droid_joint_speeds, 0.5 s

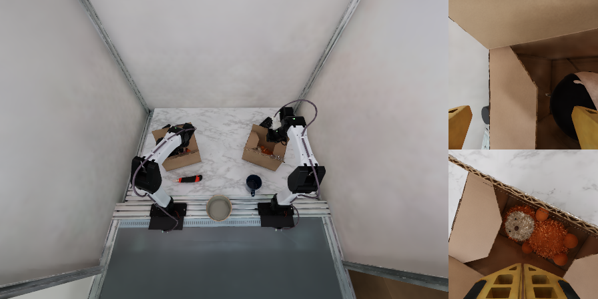R joints 1 93 92 -74 -13 0, 340 -267 210, 26 23 -94, 5 -97 -23, 0. L joints -19 96 77 -72 -47 -27, 319 320 170, 23 69 -68, 22 -72 -65, 87. Camera -157 1 984, 49 -1 -87, -1 -100 1

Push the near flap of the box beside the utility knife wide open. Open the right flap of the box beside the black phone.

[-0.04, 0.14, 0.10, 0.01, -0.02, -0.04, 1.00, 0.13, -0.10, -0.04, 0.05, 0.02, 0.17, 0.06]
